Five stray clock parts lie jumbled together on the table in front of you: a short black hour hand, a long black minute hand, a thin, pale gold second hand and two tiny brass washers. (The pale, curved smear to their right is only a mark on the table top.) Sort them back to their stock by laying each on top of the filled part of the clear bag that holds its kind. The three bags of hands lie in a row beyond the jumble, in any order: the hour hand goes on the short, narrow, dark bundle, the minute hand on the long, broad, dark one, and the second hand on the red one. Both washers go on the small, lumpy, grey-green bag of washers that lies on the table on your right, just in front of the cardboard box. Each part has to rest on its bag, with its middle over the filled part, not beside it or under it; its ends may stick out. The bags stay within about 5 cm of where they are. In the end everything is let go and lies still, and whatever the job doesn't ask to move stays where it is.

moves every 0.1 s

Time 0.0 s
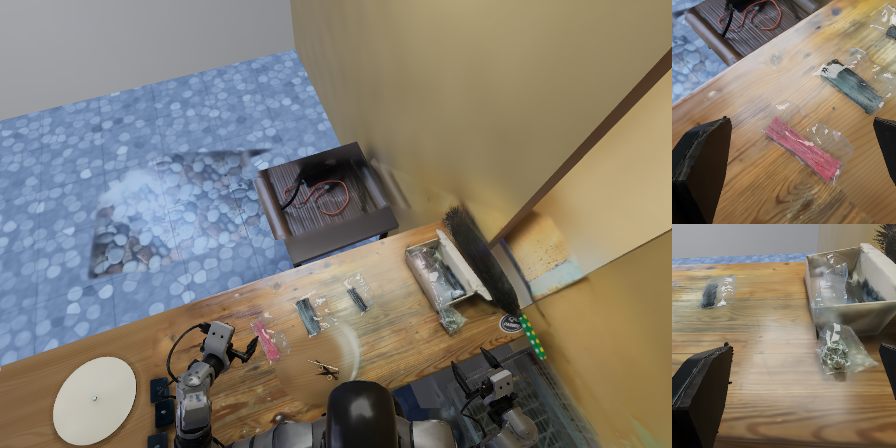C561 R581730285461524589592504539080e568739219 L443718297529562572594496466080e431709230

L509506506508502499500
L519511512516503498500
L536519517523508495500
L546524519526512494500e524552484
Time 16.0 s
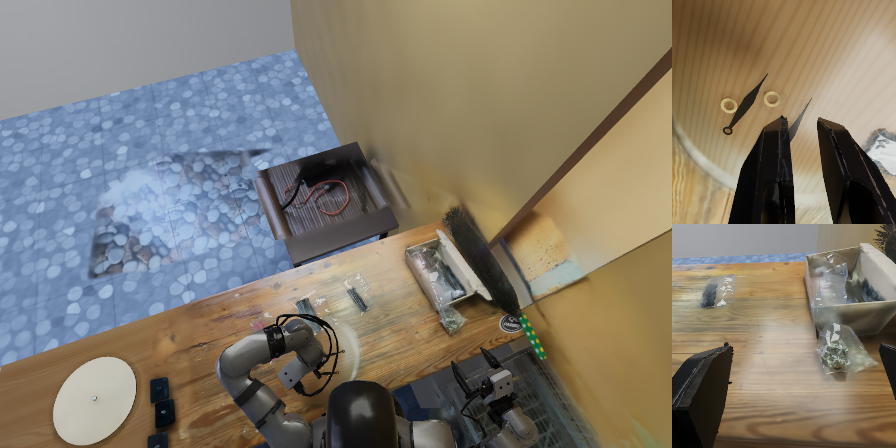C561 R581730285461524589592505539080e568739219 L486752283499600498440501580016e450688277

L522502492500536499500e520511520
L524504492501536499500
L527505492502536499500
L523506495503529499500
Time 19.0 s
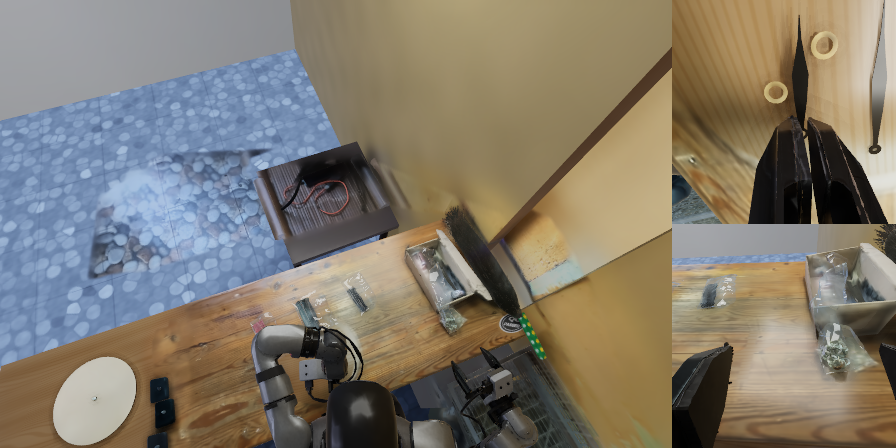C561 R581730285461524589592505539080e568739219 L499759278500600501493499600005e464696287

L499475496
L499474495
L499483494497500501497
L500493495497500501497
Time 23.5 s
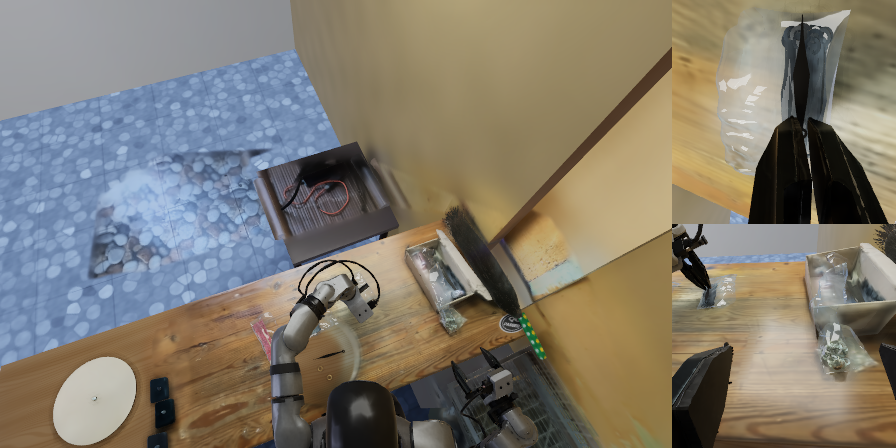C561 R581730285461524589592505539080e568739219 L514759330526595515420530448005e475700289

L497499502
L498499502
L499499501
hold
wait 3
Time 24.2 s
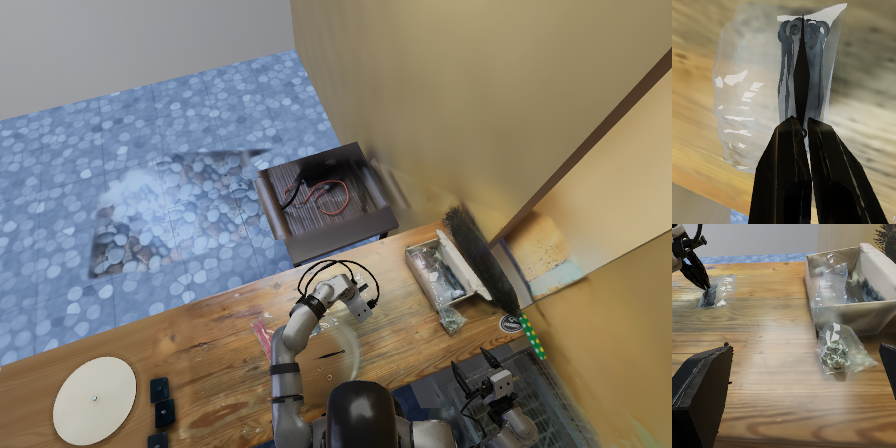C561 R581730285461524589592505539080e568739219 L513759331525596515420529448005e475700289

L500499500500500500514
L500500501500500500512
L500500500500500500507
hold
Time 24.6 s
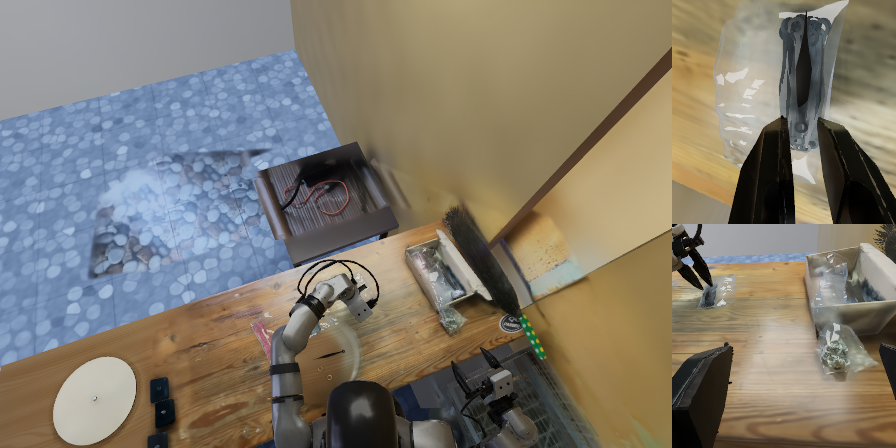C561 R581730285461524589592505539080e568739219 L513758331525596516420530448016e475699289

hold
hold
L498489496
L497477491
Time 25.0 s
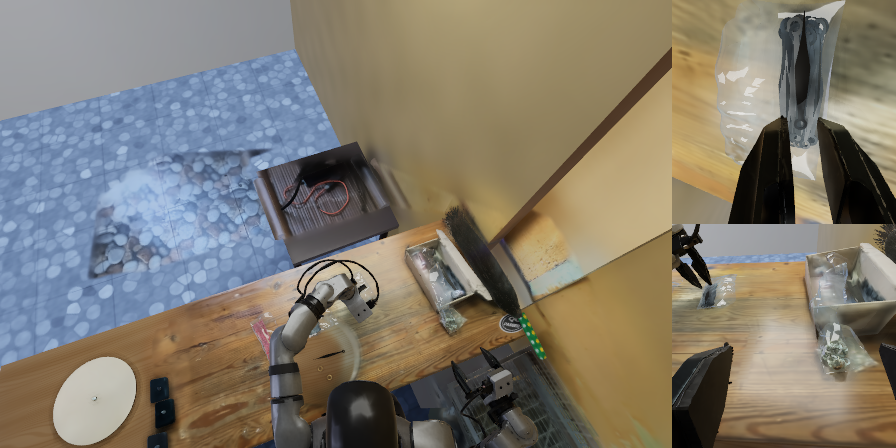C561 R581730285461524589592505539080e568739219 L512756331524596517420529448016e473698289

L492478478499513502500
L493488464496526502500
L490496462496535505500
L490501463497538506500
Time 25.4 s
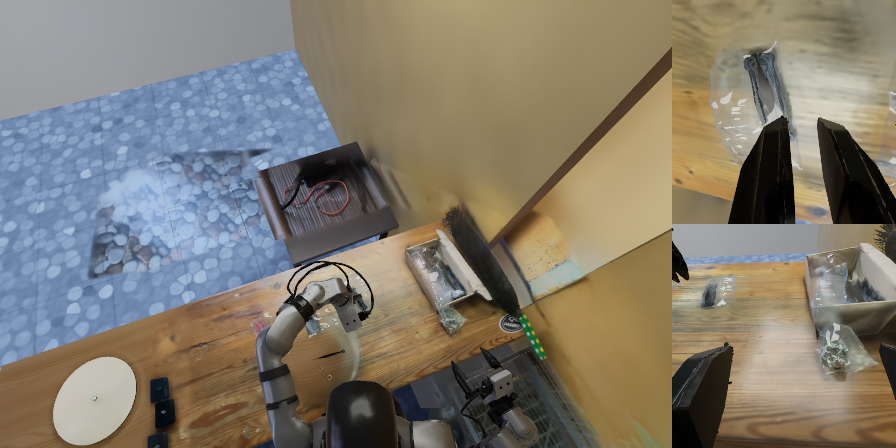C561 R581730285461524589592505539080e568739219 L509751321524597508408526472016e467692287

L490502468498538507500
L490501471499538506500
L490500473499538506500e499505501
L490500475500538506500e499506501
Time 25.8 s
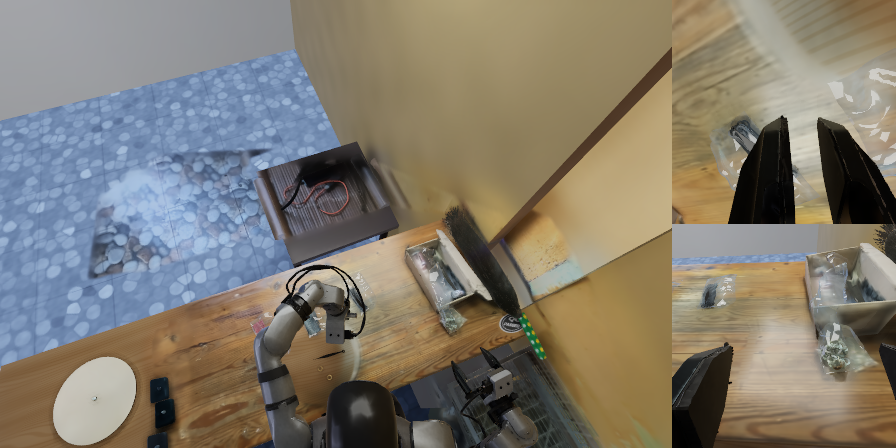C561 R581730285461524589592505539080e568739219 L505751312518598497403518515016e467692287

L492499476501537505500
L490499477502537506500
L491501474502537505500
L490502474502537505500
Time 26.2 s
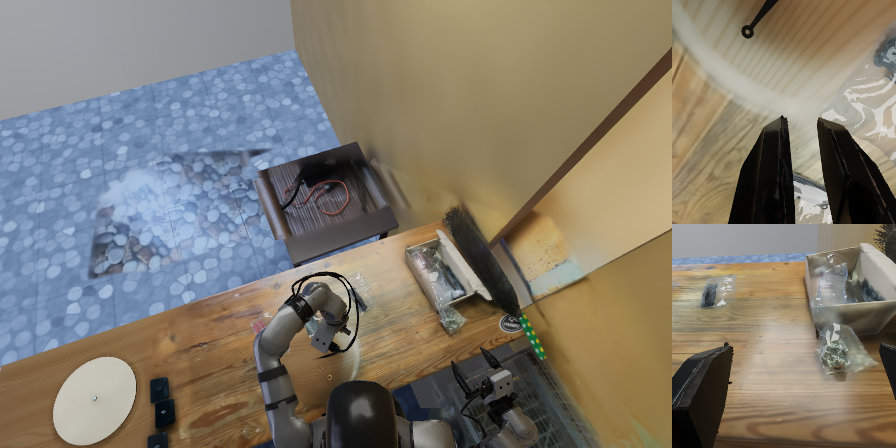C561 R581730285461524589592505539080e568739219 L501751305509599494417511555016e466693287

L490503473503538504500
L491504473504538504500
L490506472505538503500
L490508471505538503500
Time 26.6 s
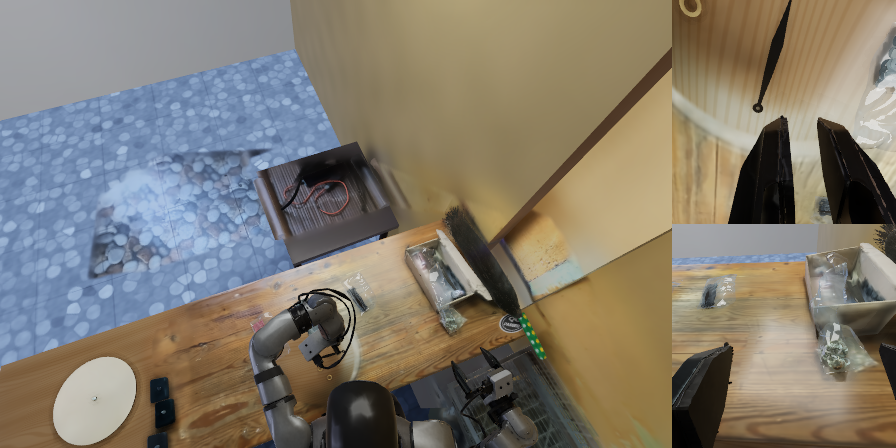C561 R581730285461524589592505539080e568739219 L497753296502600495448505585016e462696286

L490509474505531502500
L493508477504524501500
L496505487503513500500e494500497
L499503493501507500500e498497499
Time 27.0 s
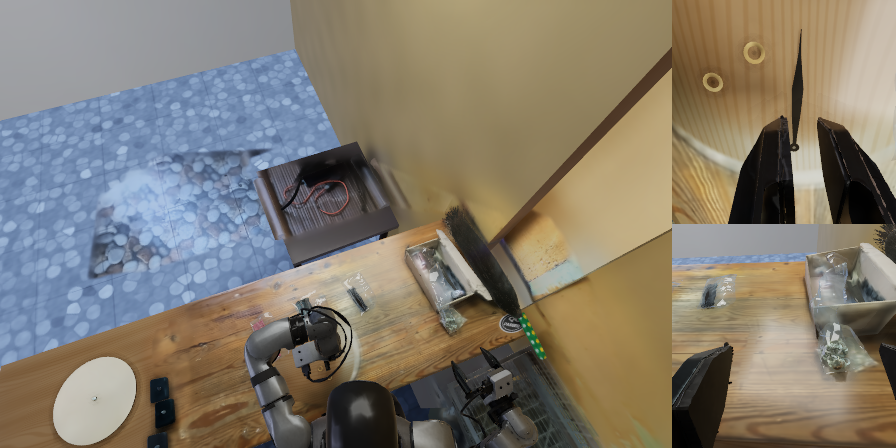C561 R581730285461524589592505539080e568739219 L495755289499600500472500596016e459699285

L500502497
L500503497
L500502497
L500501498
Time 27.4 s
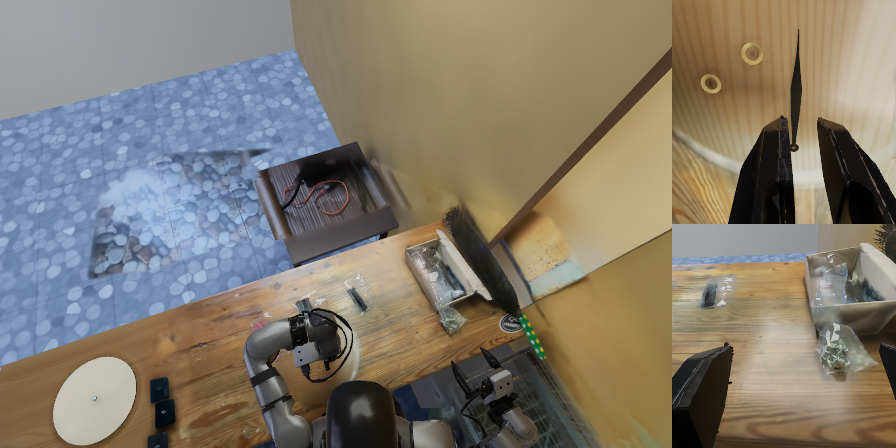C561 R581730285461524589592505539080e568739219 L495755289499600500472500596016e459698285

L501501497
L500501498
L500501498
hold
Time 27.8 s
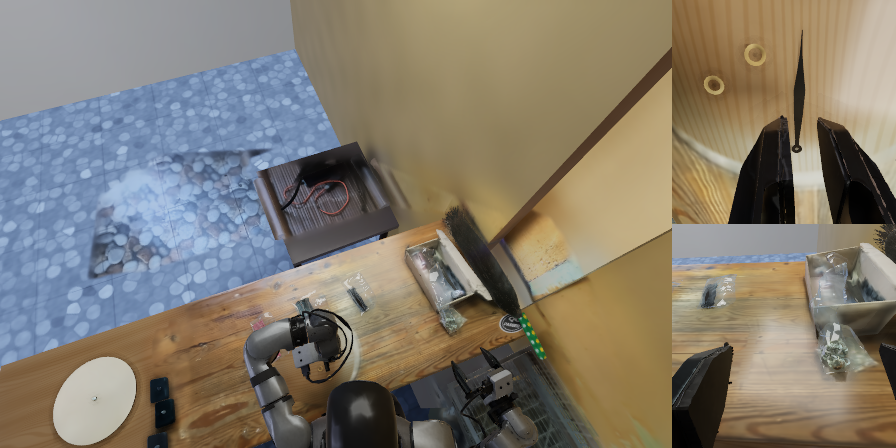C561 R581730285461524589592505539080e568739219 L495755289500600500473500596016e459699285

hold
hold
L500509500
L500518500
L501519502
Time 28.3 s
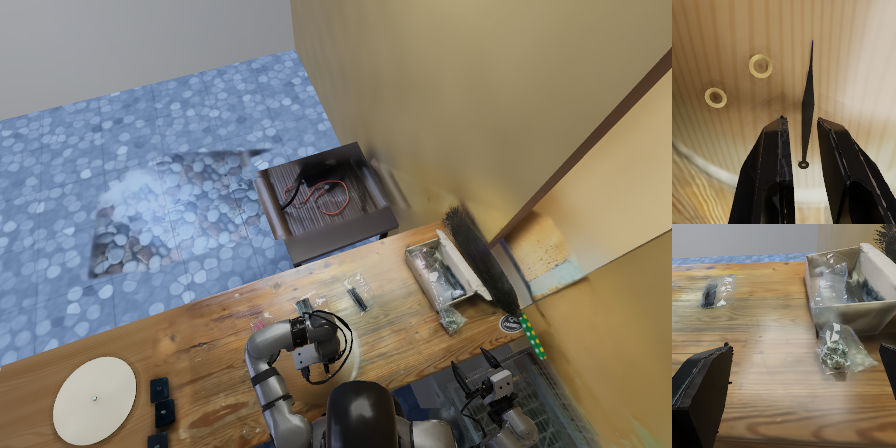C561 R581730285461524589592505539080e568739219 L494759288499600497473502596016e459701285

L502514504
L501509504e500498500
L501506503e500492500
L500504503
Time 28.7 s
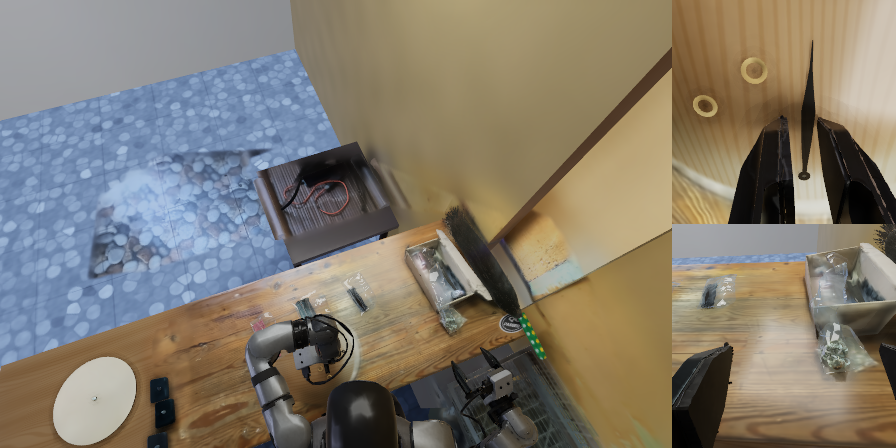C561 R581730285461524589592505539080e568739219 L495762288499600498474502597016e459702285

L500503502
L500503502501499500485
L500503502501499500485
L501503499499500499495
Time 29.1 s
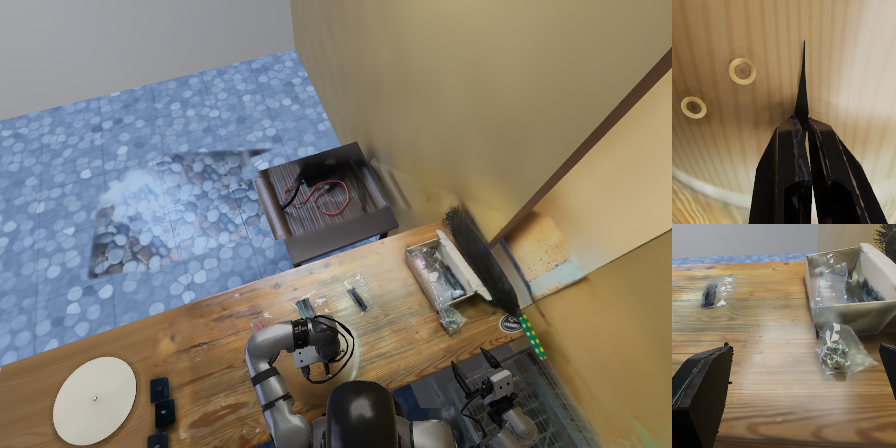C561 R581730285461524589592505539080e568739219 L494762289499600501474499597005e459701285

L501503498
L501503498e501497500
L501503498e501496500
L501499497
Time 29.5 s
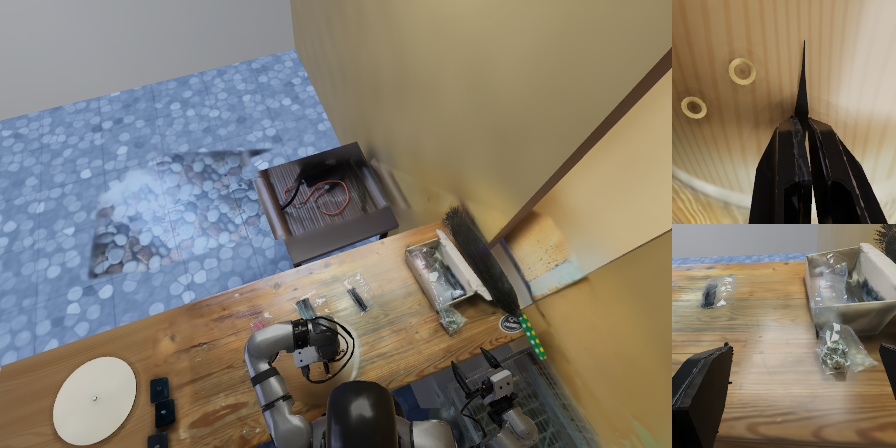C561 R581730285461524589592505539080e568739219 L494762289499600500474500597005e459700285

L501495497
L501487497
L500480498
L499476498e502472496
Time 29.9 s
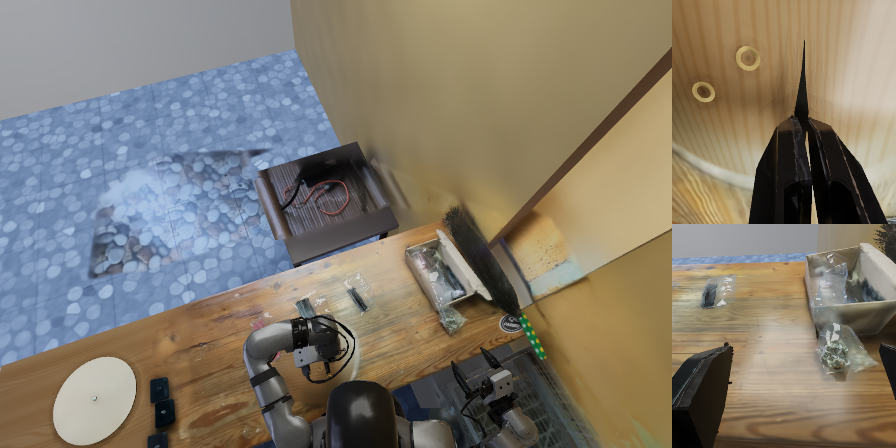C561 R581730285461524589592505539080e568739219 L495757289500600501474499597005e459696285

L499474498e502470495
L499484497
L499495495497499500497
L499499497
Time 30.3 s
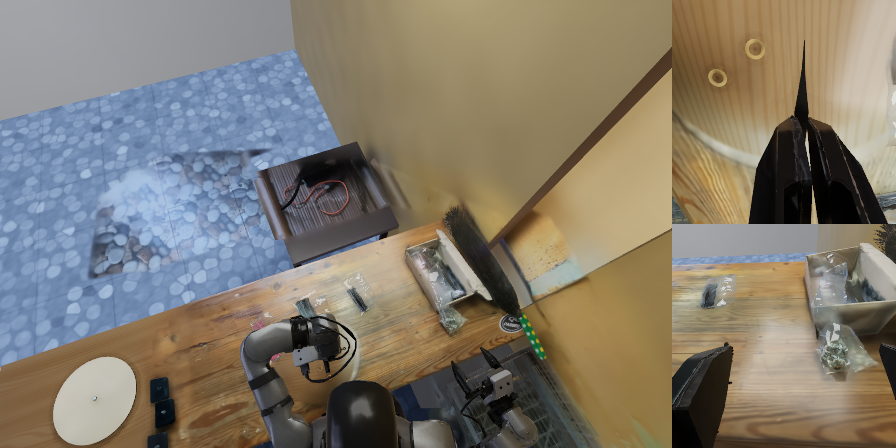C561 R581730285461524589592505539080e568739219 L495752289500600500474500597005e460689284

hold
hold
hold
hold
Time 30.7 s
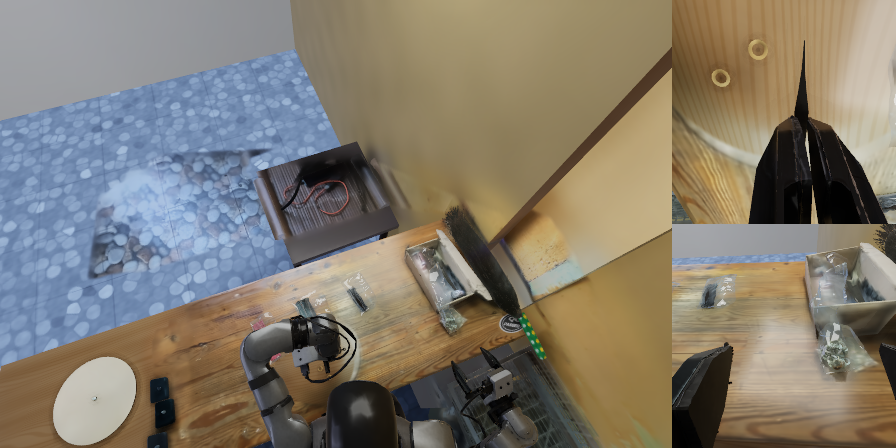C561 R581730285461524589592505539080e568739219 L495752289500600499474501597005e460689284

hold
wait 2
L496500508500491500508
L491500515500483500500
L489500520500476500500
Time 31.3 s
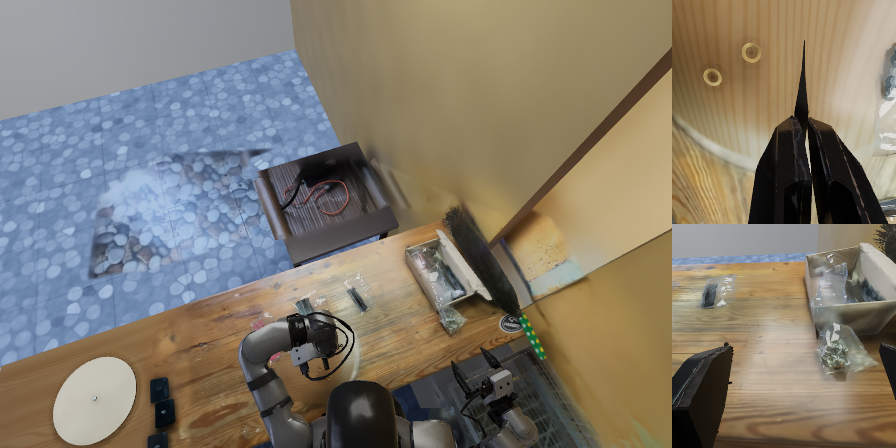C561 R581730285461524589592505539080e568739219 L493751291500600498463501593005e459689283

L491500519500474500500
L492500517500473500500
L492500516500473499500
L492500515500473499500
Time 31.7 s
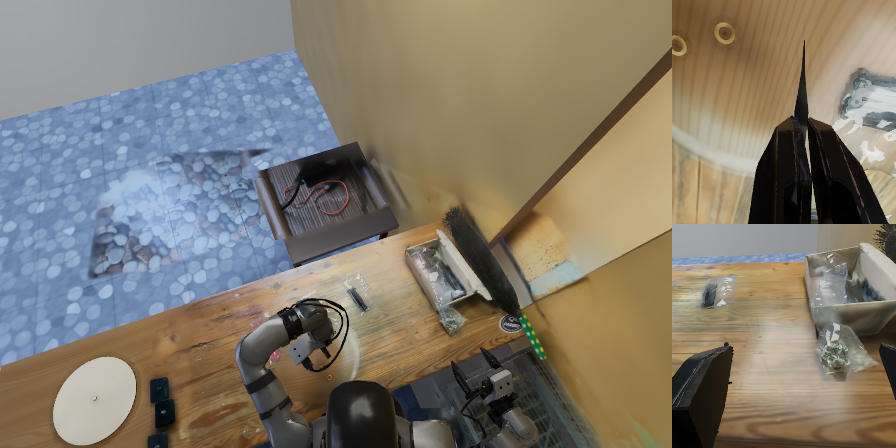C561 R581730285461524589592505539080e568739219 L489751297500600498436501577005e458687282

L492500515501473500500
L493500515501473500500
L493500515500473500500
L493500515500473500500
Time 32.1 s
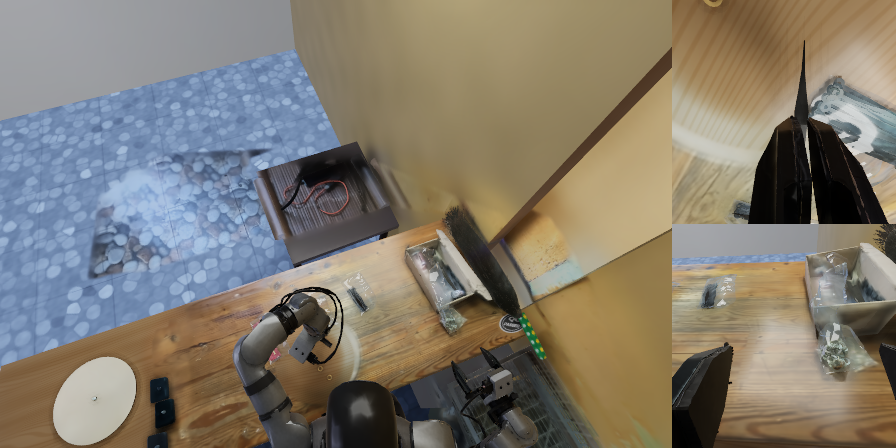C561 R581730285461524589592505539080e568739219 L487751301500600499416500554005e457686281

L493499515500473500500
L493499515501473500500
L493500515501473500500
L492500516501473500500
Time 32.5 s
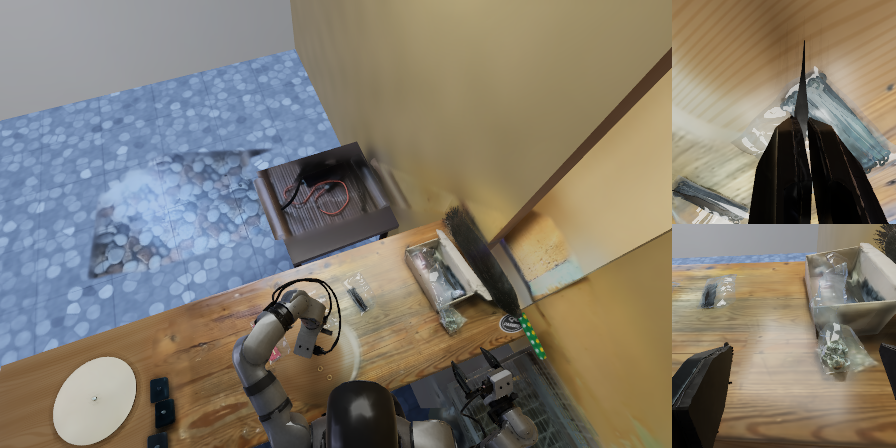C561 R581730285461524589592505539080e568739219 L484751306500600498403500526005e457685281

L492499517501472500500
L491499518501472500500
L491500518501472500500
L490504519501473500500
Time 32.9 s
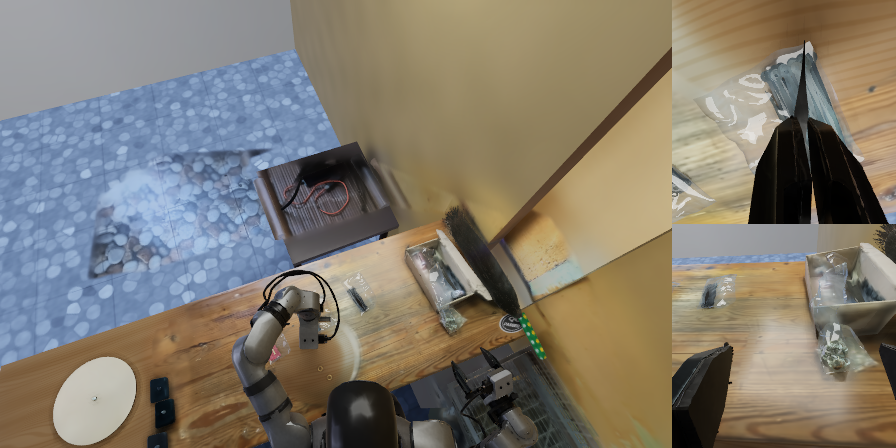C561 R581730285461524589592505539080e568739219 L481751311500600499400500494005e457686281

L490510519500473500500
L493514515500480500500e499515505
L495516511501488500500e499515504
L499511507502495500500
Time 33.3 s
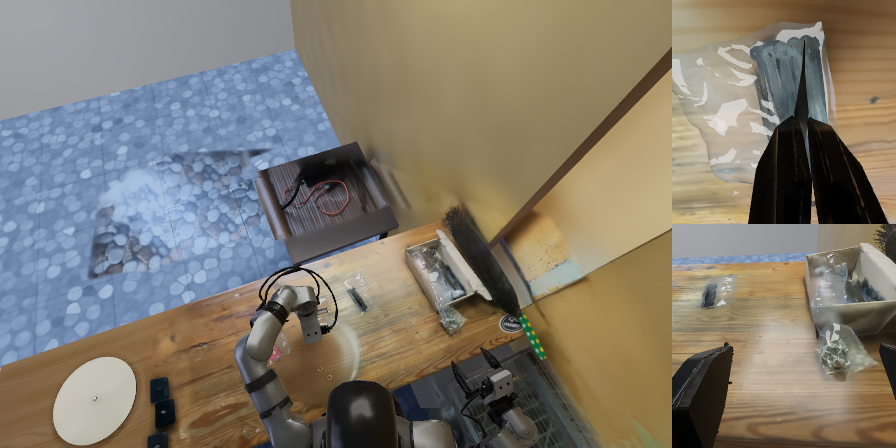C561 R581730285461524589592505539080e568739219 L479757314500600497404499473005e457690283

L499507507503498501500
L500504505
L500502504
L500500504
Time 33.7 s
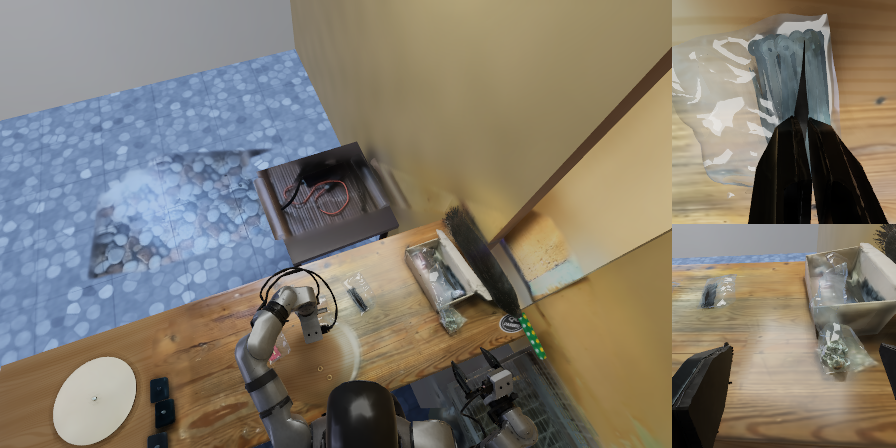C561 R581730285461524589592505539080e568739219 L479758314500600498404499472005e457691283

L500500504
L500500503
L500500503
L500500502
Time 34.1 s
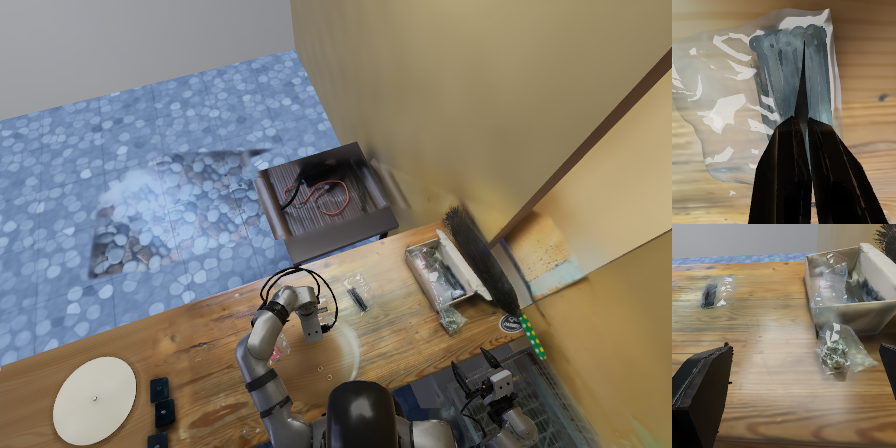C561 R581730285461524589592505539080e568739219 L479759315500600499404499472005e457691283

hold
hold
hold
hold
L500500500500500500514
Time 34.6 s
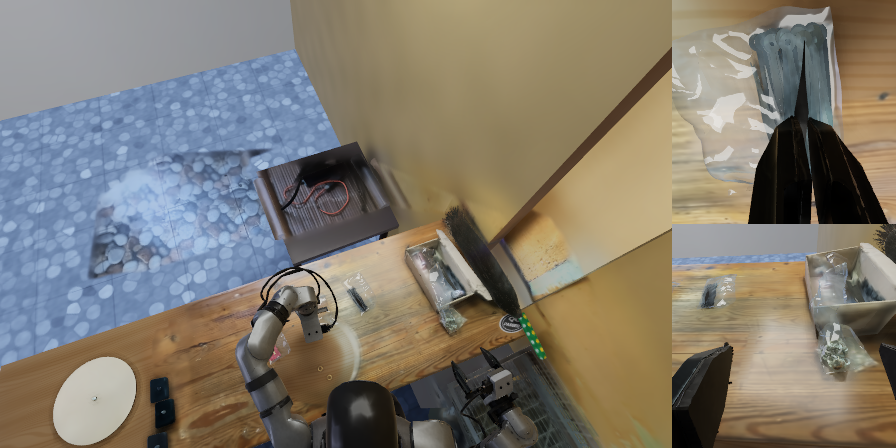C561 R581730285461524589592505539080e568739219 L479759315499600499404499472007e457691283

L500500500500500500512
L500500500500500500507
hold
hold
hold
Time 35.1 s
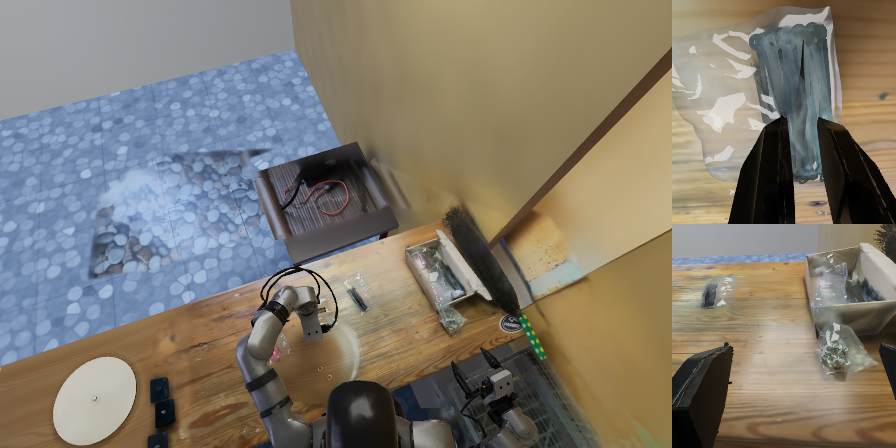C561 R581730285461524589592505539080e569739219 L479759315499600499404499472016e457691283

R489501509499494494460 L499487500
R479501518497488489460 L499475500
R463503527495480480460 L485466490500500499525
R453506530493475475475e536481521 L473466479499500498525
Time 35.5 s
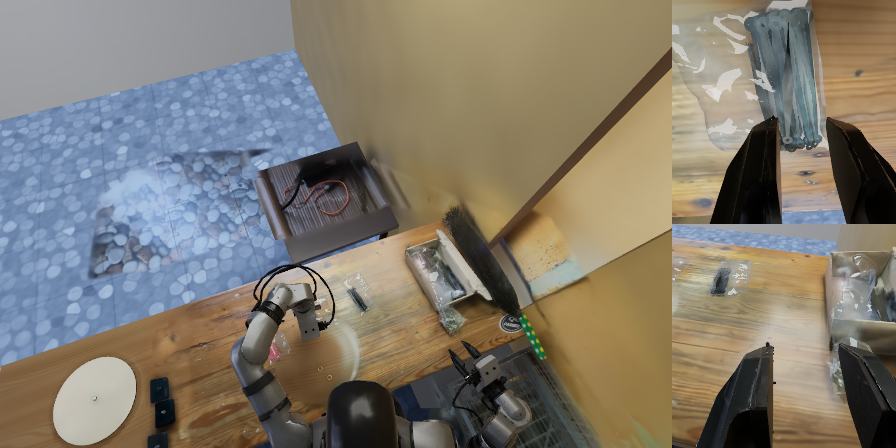C561 R573731292452535581584492553030e574737224 L475750315499600502404500471032e454687280

R445511526492472472488e539475528 L458479467498501499514
R440514522491470472500 L452494460497503500500
R437515513491470472500 L453502464497503502500e468509465
R439519506490471470500 L463503470498504501500e477510472
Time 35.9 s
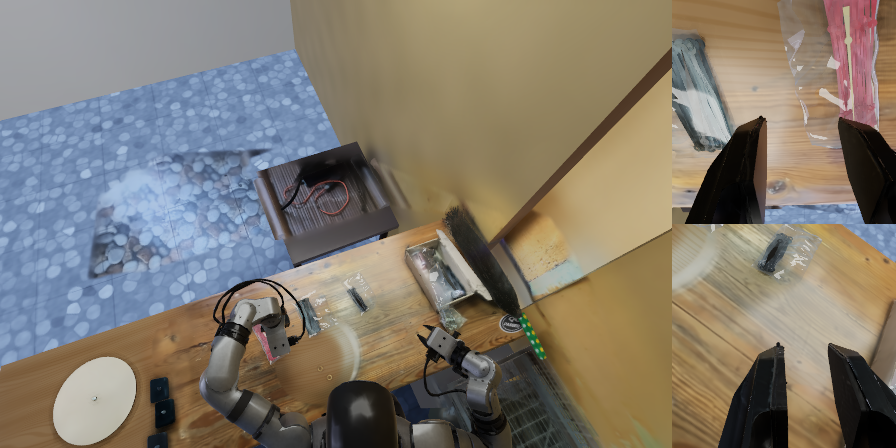C561 R551733301443561556551472582023e587726240 L458746304500600500405500469040e442686268

R440523495489472470500 L483500485499504501500
R441528487488472470500 L495498494500504501500
R444531478487474471500 L502500498
R449534472487475469500 L502500498
